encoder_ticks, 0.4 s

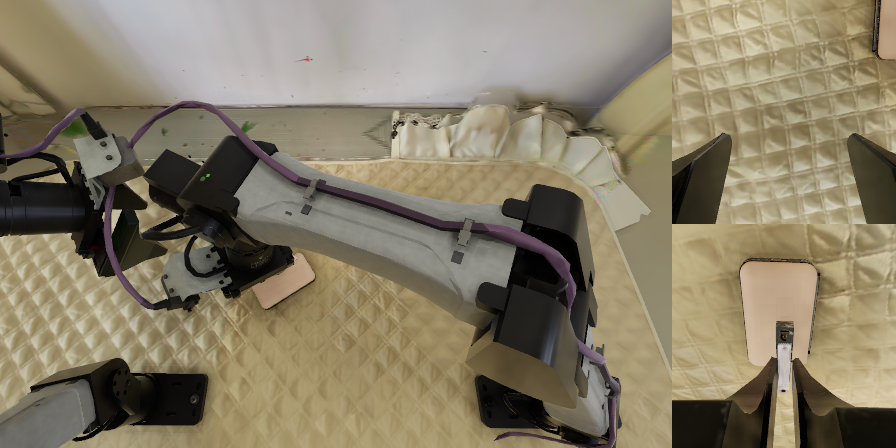R joints 65 131 118 -70 -12 -58, 190 105 75, -14 20 -97, 83 56 -1, 10. L joints 13 67 54 -59 38 63, 235 279 146, 37 -55 -75, -84 -55 -1, 84. Camera 57 -3 547, 41 2 -91, 0 -100 -2
2783,3540,3389,1253,1909,1385,10,2190,2806,2661,1374,2485,2764,84

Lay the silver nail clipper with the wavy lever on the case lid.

2787,3533,3300,1342,1909,1402,0,2190,2806,2661,1374,2485,2764,85
